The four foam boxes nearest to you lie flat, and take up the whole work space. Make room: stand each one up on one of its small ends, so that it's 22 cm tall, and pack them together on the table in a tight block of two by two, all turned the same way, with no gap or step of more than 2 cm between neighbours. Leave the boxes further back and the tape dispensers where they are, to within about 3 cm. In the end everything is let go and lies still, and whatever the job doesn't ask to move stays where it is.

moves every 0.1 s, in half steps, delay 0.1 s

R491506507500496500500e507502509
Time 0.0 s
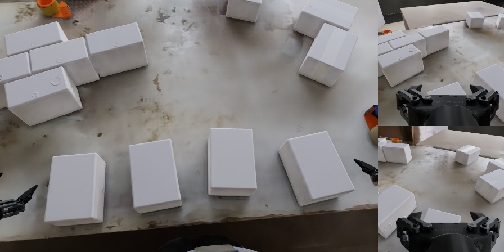C565 R619673314463559572588498547102e632636174 L394673297526558577595500468102e407639156

R464524524500486496500e526504530
R427546545499474492500e550506561
R390566557499462488500e568504595
R360578557501450484500e576496621
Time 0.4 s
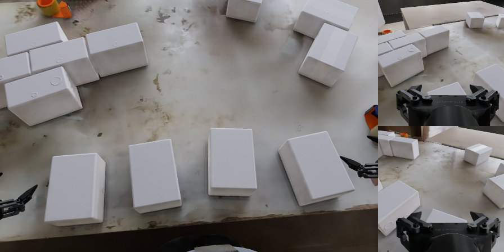C565 R607682322455561565579493561102e639636186 L394673297526558577595500468102e407639156

R343588544499440478500e577486643
R344594526500436474500e568472659
R357594507502436472500e554458662
R383594484502440470500e536448653
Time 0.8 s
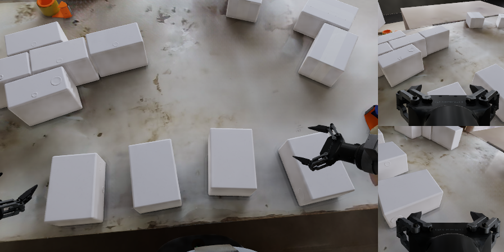C565 R581698328444569546549482585102e651633210 L394673297526558577595500468102e407639156

R412586470502446470500e519442638
R442572466502452472500e506444617
R466556468499462478500e500454588
R481536479499478488500e497470554
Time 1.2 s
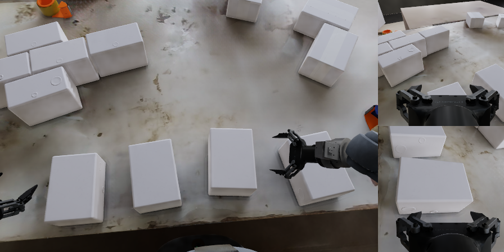C565 R565714323446580527511474596102e655622234 L394673297526558577595500468102e407639156

R496514494500492494500e499484522
hold
hold
hold
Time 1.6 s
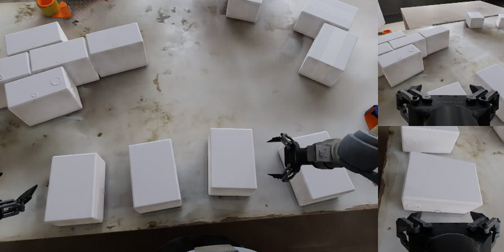C565 R564717322447582524504474597102e655619240 L394673297526558577595500468102e407639156

hold
L511510509500506502500e489500509
L544540535497522510500e460500533
L590576562493542520500e423498567
L634604571492560528500e401492600
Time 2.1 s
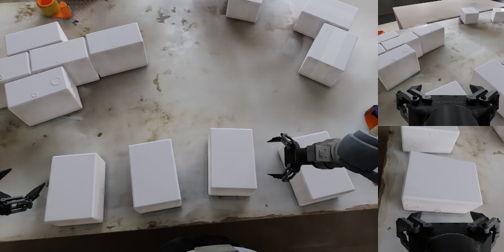C565 R564717322448582524504474597102e655619240 L399679302531561573591505458102e401639161

L663618559494576534500e396482624
L672622531494584536500e401472640
L660614500496582536500e419466643
L632602476498576532500e440462628
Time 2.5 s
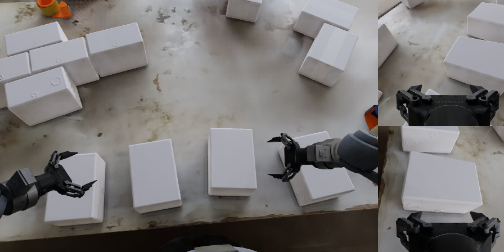C565 R564717322448582524504474597102e655619240 L430703312546574549553521418102e382635185

L597580464498562526500e459464606
L552548471499538516500e480476567
L523520485498516506500e492490528
L504504498
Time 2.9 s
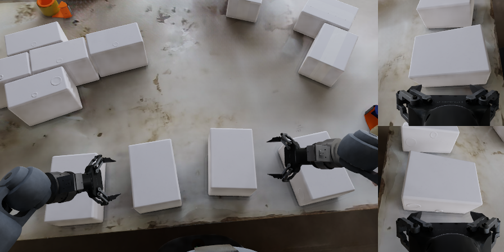C565 R564717322448582524504474597102e655619240 L447717306549582531516526405102e374629204

L500500500
hold
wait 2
R498512500 L502512500
R494524500 L506524500
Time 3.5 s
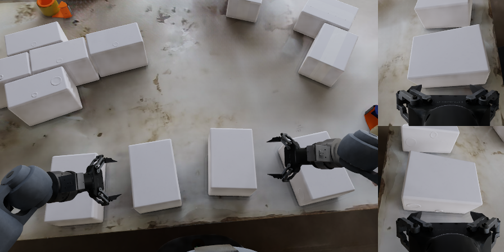C565 R563717322448582525504473596102e655619242 L447718306549582530515526405102e373628206

R494532496 L508530499
R496532496 L508532497
R496532498 L506530498
R496534498 L506530498
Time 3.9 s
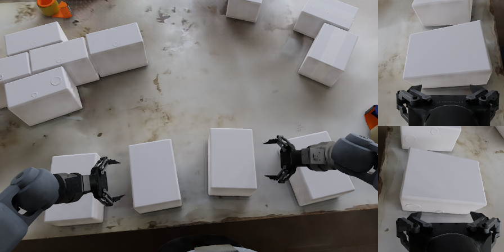C565 R562723322447581524503473596102e654617247 L449724307549582530515526405102e372626210

R498534496 L506530498
R498532496 L508532499
R498522498 L504522498
R494522498 L506520498
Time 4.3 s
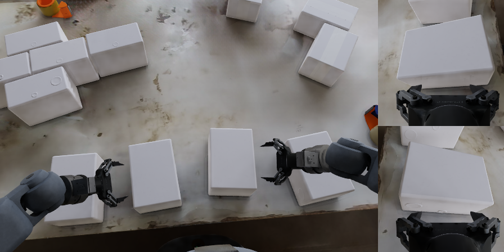C565 R561728322448582524503474596102e653615252 L450728307549582530515526405102e372624215

R490524499 L512522501
R488528497 L516526499
R490522499 L512520499
R484514499 L516514501
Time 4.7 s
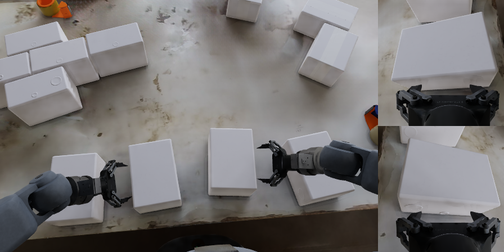C565 R558733321448582524503474597102e651614259 L453733307548582530515526405102e371621222

R478508503 L524510504
R482506501 L518506501
R480504499500494500500 L522502501
R474500498500492502500 L526502506
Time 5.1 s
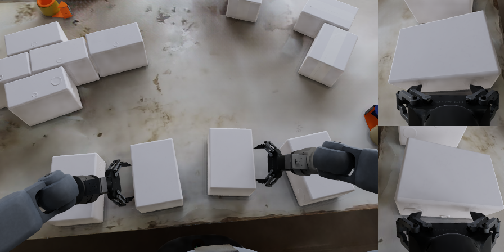C565 R555734322448582524503474596102e649614263 L455734308548582530515526405102e371619228

R472498498500492502500 L530500506500504498500
R476500500500494500500 L526500506
R476500500498494500500 L524498508
R486500499 L514498507
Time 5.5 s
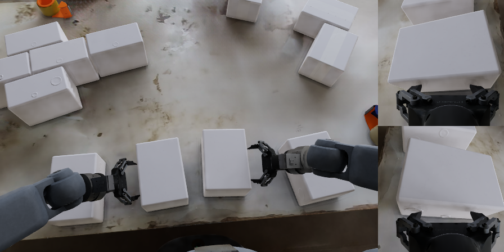C565 R549734322446582521498474597102e647613269 L461734310549582529514525404102e372617235

R488500499500496500500 L514498507
R486502499500496500500 L516498507
R484500501500494500500 L518496507
R486500501 L518496507500502500500
